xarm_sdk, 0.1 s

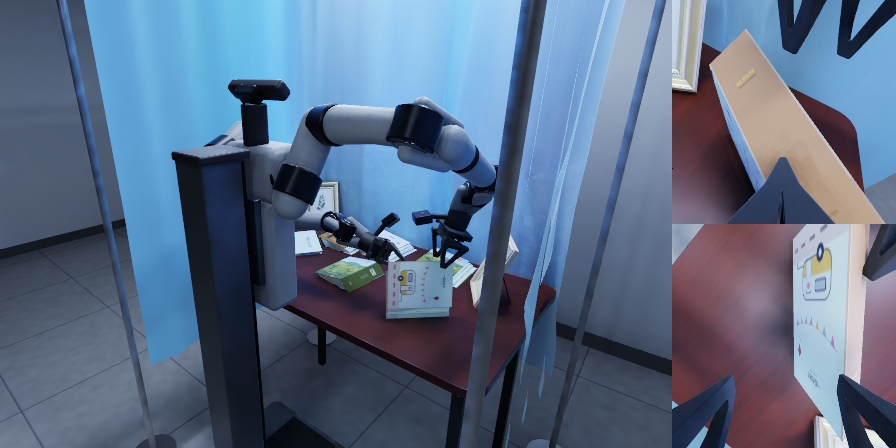R 259 -363 189, -20 22 -95, 74 68 1, 63. L 255 -260 145, 7 -96 -29, -90 -19 40, 0. Camera -636 -760 626, 72 60 -34, 64 -77 0
right.set_servo_cartesian([259.3, -363.5, 188.6, 179.6, -17.4, 132.8])
right.set_gripper_position(593)
left.set_servo_cartesian([254.7, -260.0, 145.1, 125.7, -60.7, -27.6])
left.set_gripper_position(0)

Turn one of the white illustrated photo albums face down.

right.set_servo_cartesian([280.3, -359.0, 204.1, 185.0, -16.7, 130.9])
right.set_gripper_position(689)
left.set_servo_cartesian([254.5, -260.3, 145.5, 125.9, -60.5, -27.6])
